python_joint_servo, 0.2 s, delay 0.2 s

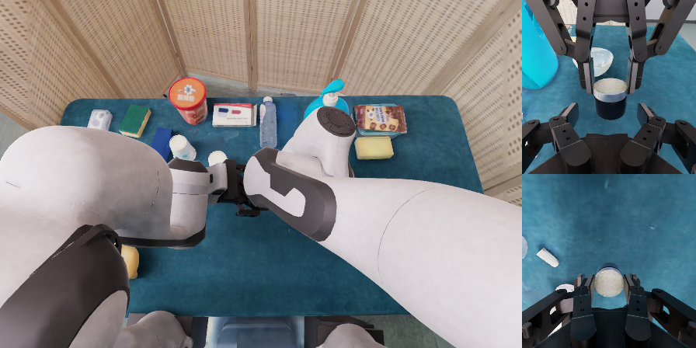R joints -8 -2 34 -148 30 148 35, 396 -32 139, -4 26 -96, -99 -17 0, 37. L joints -30 13 14 -149 -104 124 114, 395 -11 99, 14 -85 -51, -99 -17 0, 76. Camera 153 -11 849, 37 2 -93, 6 -100 0
right.servo_j([-0.146, -0.027, 0.589, -2.591, 0.523, 2.577, 0.619])
right.gripper.move(0.037)
left.servo_j([-0.515, 0.223, 0.243, -2.609, -1.822, 2.163, 1.984])
left.gripper.move(0.076)

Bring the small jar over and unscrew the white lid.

right.servo_j([-0.146, -0.024, 0.589, -2.587, 0.523, 2.577, 0.619])
right.gripper.move(0.027)
left.servo_j([-0.512, 0.210, 0.240, -2.617, -1.820, 2.159, 1.982])
